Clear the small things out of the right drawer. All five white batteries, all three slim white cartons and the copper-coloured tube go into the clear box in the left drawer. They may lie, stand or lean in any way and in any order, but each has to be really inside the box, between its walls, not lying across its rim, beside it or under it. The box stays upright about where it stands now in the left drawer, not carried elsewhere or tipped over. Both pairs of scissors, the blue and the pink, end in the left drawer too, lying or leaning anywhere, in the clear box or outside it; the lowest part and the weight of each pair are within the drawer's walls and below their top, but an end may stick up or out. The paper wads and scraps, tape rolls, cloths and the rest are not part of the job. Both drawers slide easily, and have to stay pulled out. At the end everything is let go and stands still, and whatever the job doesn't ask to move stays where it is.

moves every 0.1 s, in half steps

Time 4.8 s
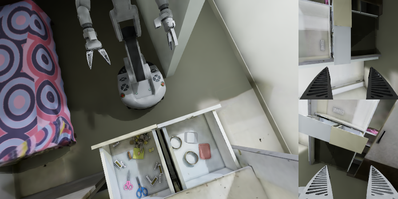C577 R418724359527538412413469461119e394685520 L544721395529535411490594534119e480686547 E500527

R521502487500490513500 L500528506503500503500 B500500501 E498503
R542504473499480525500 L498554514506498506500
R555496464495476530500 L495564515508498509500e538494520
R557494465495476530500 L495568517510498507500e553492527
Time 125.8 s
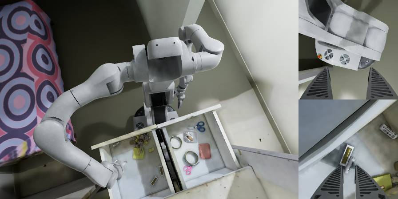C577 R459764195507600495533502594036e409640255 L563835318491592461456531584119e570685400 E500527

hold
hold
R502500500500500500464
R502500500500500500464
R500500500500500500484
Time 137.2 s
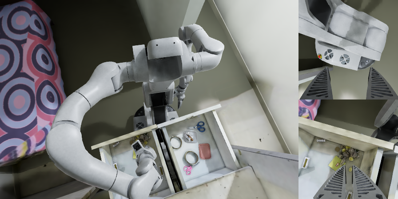C577 R492725227491598516582498557019e433618242 L563835318491592461456531584119e570685400 E500527

R432522496505504505500
R432524496505504505500
R432526498506504503500
R432526498506504503500
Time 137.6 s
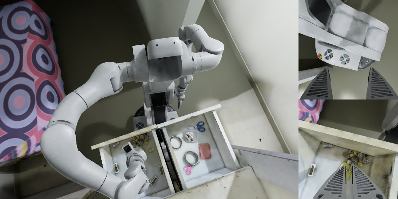C577 R481729226489598518584499555019e427622243 L563835318491592461456531584119e570685400 E500527

R433526502505506505500e474516512
R433528502507504505500e478516511
R436524498506504503500
R433526500506504503500
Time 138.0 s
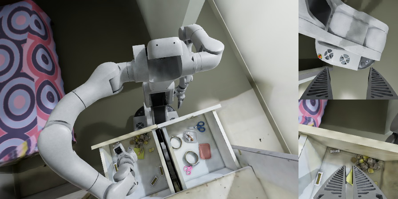C577 R466734224486597522585500552019e422627246 L563835318491592461456531584119e570685400 E500527

R433528502507504505500
R433528502507504505500
R459518504506504503500
R467514505
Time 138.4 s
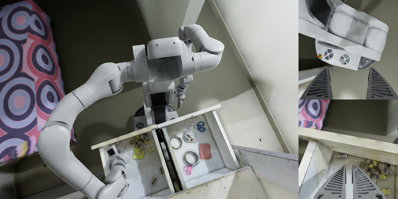C577 R455739224484596525586501550019e418631247 L563835318491592461456531584119e570685400 E500527

R461516504504502501500
R461516502504502503500
R477508503e500500500
R487512504
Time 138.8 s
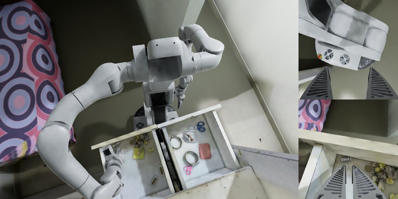C577 R449742224484595527587501549019e417634248 L563835318491592461456531584119e570685400 E500527

R487514504
R489516506502502500500
R493514507
R493510503
